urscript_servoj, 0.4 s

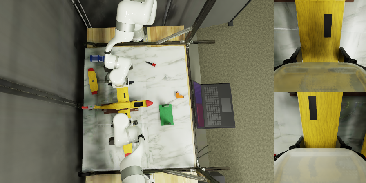R joints -13 3 -50 0 50 160, 107 -118 118, -1 -6 -100, 100 7 -1, 76. L joints 14 -4 -45 -1 54 190, 90 150 129, -1 9 -100, -100 -6 1, 76. Camera 16 134 1284, -1 -17 -98, -100 3 0
servoj([-0.2336, 0.0441, -0.8649, 0.0031, 0.8762, 2.8009]) # right
rq_move(37) # right
servoj([0.2374, -0.0765, -0.7838, -0.0107, 0.9500, 3.3219]) # left
rq_move(37) # left

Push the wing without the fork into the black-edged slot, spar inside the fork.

rq_move(154) # right
servoj([0.2348, -0.0597, -0.8022, -0.0112, 0.9512, 3.3208]) # left
rq_move(155) # left
